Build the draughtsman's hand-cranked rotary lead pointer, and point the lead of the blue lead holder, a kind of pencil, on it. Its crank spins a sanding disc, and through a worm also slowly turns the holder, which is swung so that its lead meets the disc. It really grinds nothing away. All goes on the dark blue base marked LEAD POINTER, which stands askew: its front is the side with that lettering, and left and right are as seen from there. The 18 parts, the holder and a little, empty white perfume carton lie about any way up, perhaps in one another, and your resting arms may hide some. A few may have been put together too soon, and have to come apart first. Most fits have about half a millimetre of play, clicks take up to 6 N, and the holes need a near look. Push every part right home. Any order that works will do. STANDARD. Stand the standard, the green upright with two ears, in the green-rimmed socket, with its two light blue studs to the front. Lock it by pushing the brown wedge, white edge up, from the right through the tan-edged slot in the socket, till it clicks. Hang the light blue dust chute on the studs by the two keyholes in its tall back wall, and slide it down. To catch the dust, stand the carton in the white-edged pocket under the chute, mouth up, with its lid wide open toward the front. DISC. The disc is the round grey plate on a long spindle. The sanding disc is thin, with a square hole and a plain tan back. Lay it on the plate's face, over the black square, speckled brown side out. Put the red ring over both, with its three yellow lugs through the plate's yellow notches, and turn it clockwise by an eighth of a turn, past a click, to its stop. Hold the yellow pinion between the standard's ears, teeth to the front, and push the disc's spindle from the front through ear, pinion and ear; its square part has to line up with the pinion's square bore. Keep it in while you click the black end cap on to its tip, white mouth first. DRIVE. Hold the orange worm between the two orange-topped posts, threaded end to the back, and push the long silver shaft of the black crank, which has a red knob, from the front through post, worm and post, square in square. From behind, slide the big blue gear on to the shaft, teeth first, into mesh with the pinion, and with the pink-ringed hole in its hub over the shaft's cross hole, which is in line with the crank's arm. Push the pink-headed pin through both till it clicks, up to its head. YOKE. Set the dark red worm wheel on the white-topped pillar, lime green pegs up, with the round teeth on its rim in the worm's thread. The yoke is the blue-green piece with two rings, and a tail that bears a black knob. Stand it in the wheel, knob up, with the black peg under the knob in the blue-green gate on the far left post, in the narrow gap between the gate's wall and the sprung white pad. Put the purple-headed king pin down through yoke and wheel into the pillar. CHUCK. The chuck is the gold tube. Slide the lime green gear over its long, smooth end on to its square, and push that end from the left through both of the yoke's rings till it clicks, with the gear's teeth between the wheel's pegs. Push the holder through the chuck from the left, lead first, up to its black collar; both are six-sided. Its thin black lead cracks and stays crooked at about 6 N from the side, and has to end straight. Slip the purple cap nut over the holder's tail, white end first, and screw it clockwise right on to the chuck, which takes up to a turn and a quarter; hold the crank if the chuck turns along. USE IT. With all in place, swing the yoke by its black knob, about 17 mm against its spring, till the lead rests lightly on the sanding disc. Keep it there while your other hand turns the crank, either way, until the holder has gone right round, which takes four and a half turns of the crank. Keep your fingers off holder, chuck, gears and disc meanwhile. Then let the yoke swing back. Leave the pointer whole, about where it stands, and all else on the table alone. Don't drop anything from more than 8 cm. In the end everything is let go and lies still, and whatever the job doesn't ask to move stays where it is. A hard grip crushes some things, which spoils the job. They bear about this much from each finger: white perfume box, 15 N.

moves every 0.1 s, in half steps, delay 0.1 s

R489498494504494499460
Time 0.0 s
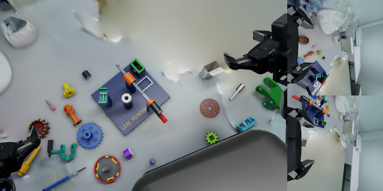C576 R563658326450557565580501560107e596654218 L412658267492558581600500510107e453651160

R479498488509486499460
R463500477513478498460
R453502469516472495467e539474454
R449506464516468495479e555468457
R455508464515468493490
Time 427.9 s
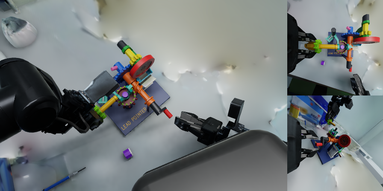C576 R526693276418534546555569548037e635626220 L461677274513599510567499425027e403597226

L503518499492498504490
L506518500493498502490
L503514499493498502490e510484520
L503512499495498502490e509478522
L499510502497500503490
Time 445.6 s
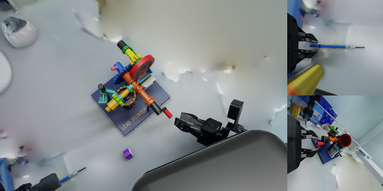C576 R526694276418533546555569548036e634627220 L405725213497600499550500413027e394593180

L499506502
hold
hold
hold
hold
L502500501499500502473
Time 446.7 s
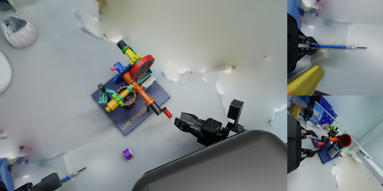C576 R526694276418533546555569548036e634627220 L405726213496600499549501413010e394593181

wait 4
L502476501
L503452503
L524432534501492498491
L544422562501486496491
L554418582504488495491
L554422582504488495491
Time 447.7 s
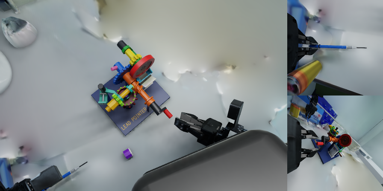C576 R526694276418533546555569548036e634627220 L412710220499600495557497418010e395590177

L554422582504488495491
L552422583503490497491
L552422583503490497491
L551422585503490497491
L556430584503490497491
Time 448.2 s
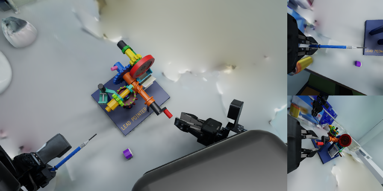C576 R526694276418533546555569548036e634627220 L427691237505600495567493426010e393586191

L555438586503492499491e508490589
L530466555e505500553
L510490527
hold
hold
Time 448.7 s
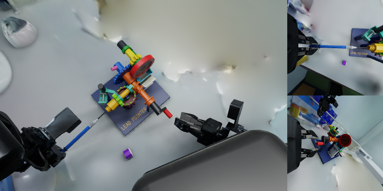C576 R526694276418533546555569548036e634627220 L435683247506600496569493428010e394584203

hold
hold
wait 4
L502500501498500499491
L506500502494500498491
L509500505
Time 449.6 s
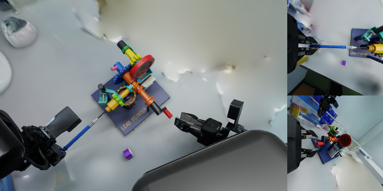C576 R526694276418533546555569548036e634627220 L435683248506600495569492428010e394584204

L508500507
L508500507
L504500506
L504500506
L506500506
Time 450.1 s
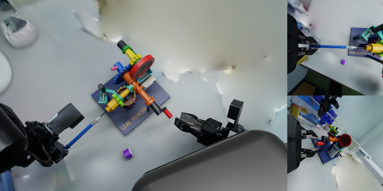C576 R526694276418533546555569548036e634627220 L436683249506600493569491428010e395584207

L510500508e505488516
L506500506e504486514
L502498505
L504498506
L508500509
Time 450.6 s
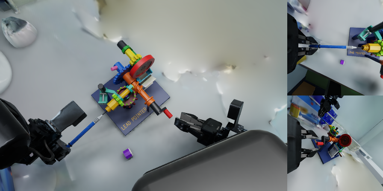C576 R526694276418533546554569548036e634627220 L438683250506600493569491428010e395582210

L506500508
L506500506
L508500507
L509500510
L506500506
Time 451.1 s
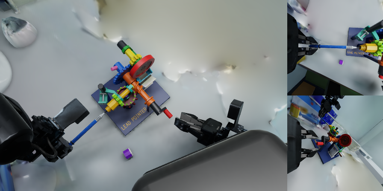C576 R526694276418533546554569548036e634627220 L440683252506600493569491428010e396582212

L506500506
L508500507
L509500510
L506500506e504490512
L506500506e504488512
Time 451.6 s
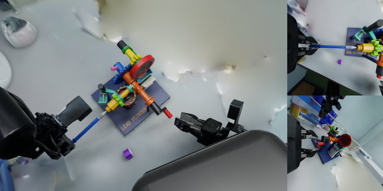C576 R526694276418533546554569548036e634627220 L441683254507600493569491428010e397582215

L504498506
L506498508
L504500506
L506500508
L508500507
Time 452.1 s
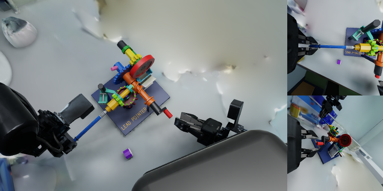C576 R526694276418533546554569548036e634627220 L443683255506600493569491428010e398581218

L509500510
L506500506
L506500506
L508500507
L509500510
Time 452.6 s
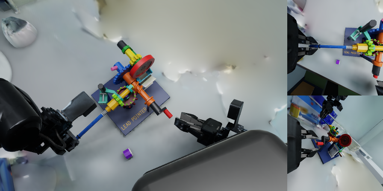C576 R526694276418533546554569548036e634627220 L444683257506600493569491428010e399581220

L506500506
L506500506
L508500507
L509500510
L506500506
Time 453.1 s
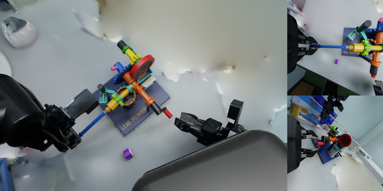C576 R526694276418533546554569548036e634627220 L446683258506600493569491428010e400581222

L506500506
L508500507
L510500508
L507500504
L506500506
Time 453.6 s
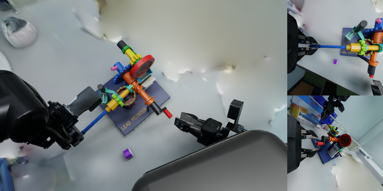C576 R526694276418533546554569548036e634627220 L447683260506600493569491428010e401581224

L508500507
L509500510
L506500506
L506500506
L508500507
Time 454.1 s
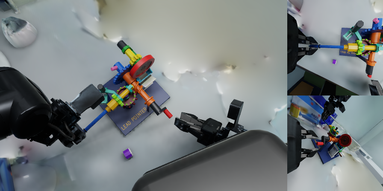C576 R526694276418533546554569548036e634627220 L449682261506600493569491428010e402581226

L510500508
L507500504
hold
hold
hold
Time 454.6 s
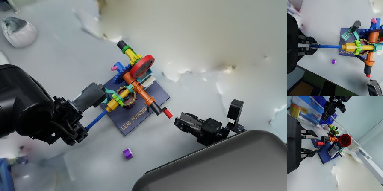C576 R526694276418533546554569548036e634627220 L450682262506600493569491428010e402581227

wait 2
L503500503
L506500506
L508500509
L504500506
L504500506
L506500506
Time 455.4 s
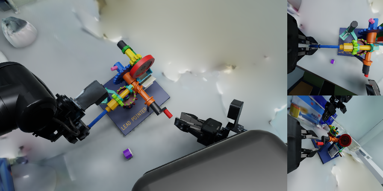C576 R526694276418533546554569548036e634627220 L451682264507600493569491428010e403581229

L508500507
L505500504
L504500506
L506500506
L508500509
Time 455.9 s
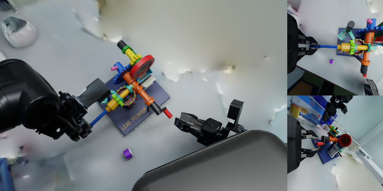C576 R526694276418533546554569548036e634627220 L453682265506600493569491428010e404581231

L504500506
L505500504
L506500506
L508500509
L504500506
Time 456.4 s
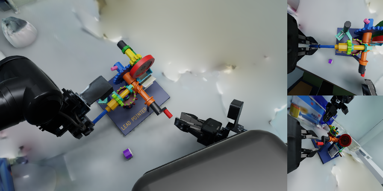C576 R526694276418533546554569548036e634627220 L455682267507600493569491428010e406581233

L505500504
L506498506
L508500509
L504500506
L505500504
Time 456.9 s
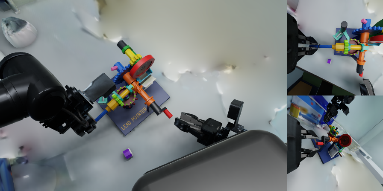C576 R526694276418533546554569548036e634627220 L456682268506600493569491428010e407581235

L506500506
L509500510
L506500506
L504500506
L506498506
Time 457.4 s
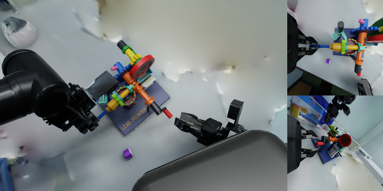C576 R526694276418533546554569548036e634627220 L458682270506600493569491428010e408581237

L508498507
L504500506
L504500506
L506500506
L508500507
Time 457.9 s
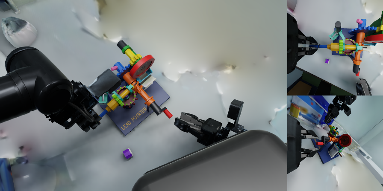C576 R526694276418533546554569548036e634627220 L459682271506600493569491428010e410581238

L504500506
L504500506
L506500506
L508500507
L504500506
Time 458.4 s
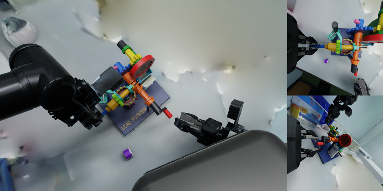C576 R526694276418533546554569548036e634627220 L461682273506600493569491428010e411581240

L504500506
L506500506
L508500507
L504500506
L504500506
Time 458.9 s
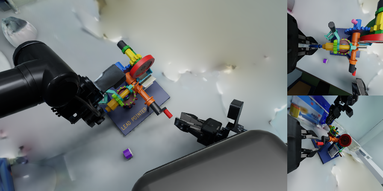C576 R526694276418533546554569548036e634627220 L463682274506600493569491428010e412581242

L506500506
L508500507
L505500504
L504500506
L506500506
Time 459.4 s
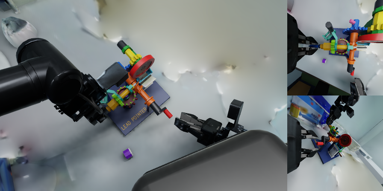C576 R526694276418533546554569548036e634627220 L464682276506600493569491428010e414581243

L508500507
L504500506
L500500500
hold
hold
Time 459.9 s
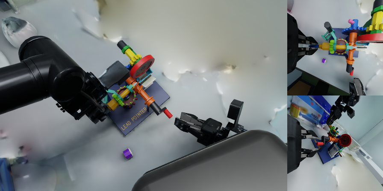C576 R526694276418533546554569548036e634627220 L465682276506600493569491428010e415581244

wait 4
L500500500500500500514
L500500500500500500513
L500500500500500500510
hold
hold
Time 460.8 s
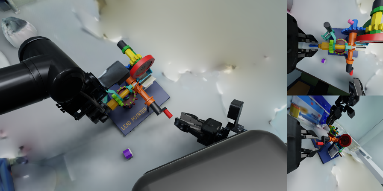C576 R526694276418533546554569548036e634627220 L465682276507600493569491428021e414580244

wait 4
L499484502
L497470501
L497462508
L496460507
L499476504
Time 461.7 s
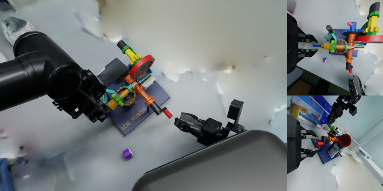C576 R526694276418533546554569548036e634627220 L464677276506600493569491428021e414578243

L499490504
hold
hold
hold
L501500490504502495531
L502502482510502489531
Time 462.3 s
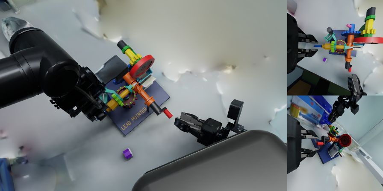C576 R526694276418533546554569548036e634627220 L464674277507600494569491428026e412577241

L504504463518504479521
L506504451522506474506
L507512443520504471500
L507518443521504469500
L506532439520504471500
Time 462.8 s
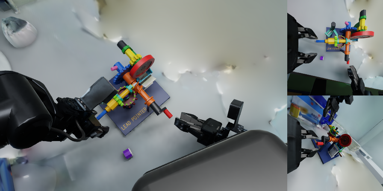C576 R526694276418533546554569548036e634627220 L465676269527596512563492423052e399582219

L507540437520504471500
L508548433519506470500
L506554432519504470500
L504538451508500484500
L501544454505500485500
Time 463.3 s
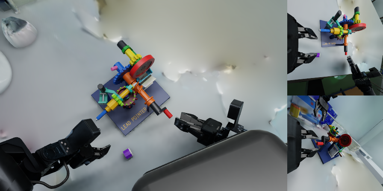C576 R526694276418533546554569548036e634627220 L466685256549582529557494418052e393591189

L503548465518504479500
L497554454508500484500
L497558454505502485500
L502558463515504482500
L497568454510502484500
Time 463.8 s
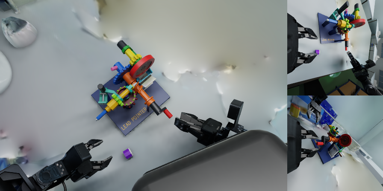C576 R526694276418533546554569548036e634627220 L467695249563568538554497416052e395596182

L502570456508504484500
L505572461512504483500
L507572462509504486500e520568534
L505554468503504491500e518552517
L515536493
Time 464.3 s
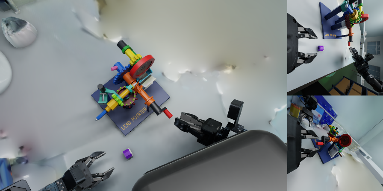C576 R526694276418533546554569548036e634627220 L468710241573554542551499414052e397608190

L521528505
L527520509503500499500
L519518506
L516516503
L513512506501500498500
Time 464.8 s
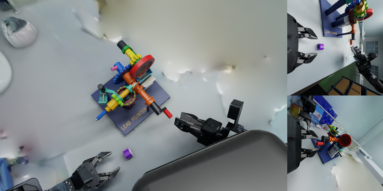C576 R526694276418533546554569548036e634627220 L473716242574552543551500414052e400615194

L511510506
L509510505
L507508504
L509506505
L509508505501500498500
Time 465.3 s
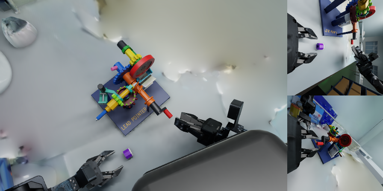C576 R526694276418533546554569548036e634627220 L475718243574552543551499414052e401617197

L505506504
hold
hold
hold
L503502503
L507504504
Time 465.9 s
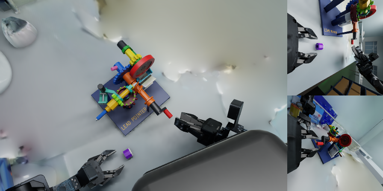C576 R526694276418533546554569548036e634627220 L476719244574551543551499414052e402619197

L511506506
L509508505
L509506505
L507506504
L509506505
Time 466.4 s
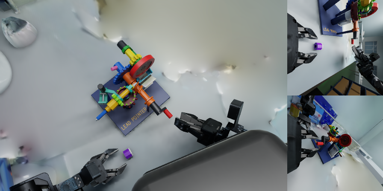C576 R526694276418533546554569548036e634627220 L478720245574551543551499414052e403620199

L509508505
L505504504
L505504504
L507506504
L509506505
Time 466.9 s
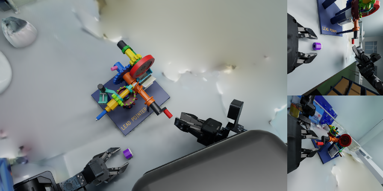C576 R526694276418533546554569548036e634627220 L480721246574551543551499414052e404622200

L507508504
L507508504
L507506504
L509506505
L508508507
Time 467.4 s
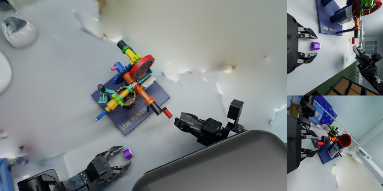C576 R526694276418533546554569548036e634627220 L482722247574551543551499414052e405623202

L509508505
L507506504
L503504503
hold
hold
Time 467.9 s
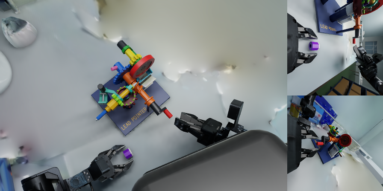C576 R526694276418533546554569548036e634627220 L483723248574551543551499414052e406624203

hold
hold
L500500500501500498460
L500500500501500498460
L501500498500500500467
L503500499500500500478
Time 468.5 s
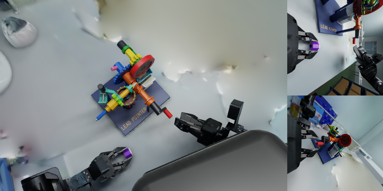C576 R526694276418533546554569548036e634627220 L483724248575550544551499414031e406624203

L500500500500500500478
L500500500500500500478
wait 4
L500480500
L500458500
L487450500486490504490
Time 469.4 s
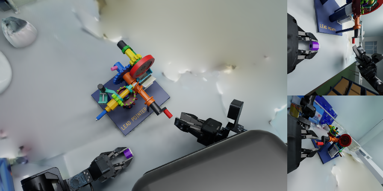C576 R526694276418533546554569548036e634627220 L484721248575551543551499414031e405622202

L479454499474482508490
L477456499473480510490
L479460499473482510490
L479466499473482510490
L478466501474480508490
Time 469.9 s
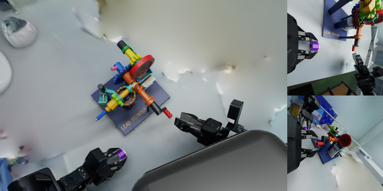C576 R526694276418533546554569548036e634627220 L478713247563567540564485425031e398609196

L478470501474480508490
L478474503473482510490
L477476505475482511490
L477478505475480511490
L477482505475480511490
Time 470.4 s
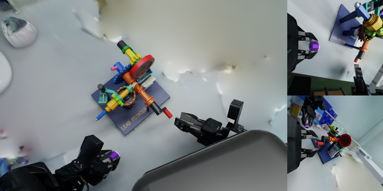C576 R526694276418533546554569548036e634627220 L471707245548583529580473447031e395602194

L477486505475482511490
L480488504475484511490
L480490504476482509490
L475494506473482510490e501500522
L473498504473482512490
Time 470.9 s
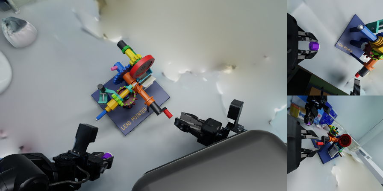C576 R526694276418533546554569548036e634627220 L466705244537592515589469467031e395599199

L477498507475482511490
L477502500473482510490
L473504504473480510490
L473506504473480512490
L473508504473482512490
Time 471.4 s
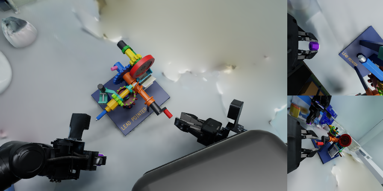C576 R526694276418533546554569548036e634627220 L460706243527596496596473492031e396600206

L474510502473482510490
L473514499473482512490
L473518497473482512490
L475520498473482512490
L472524495471480511490
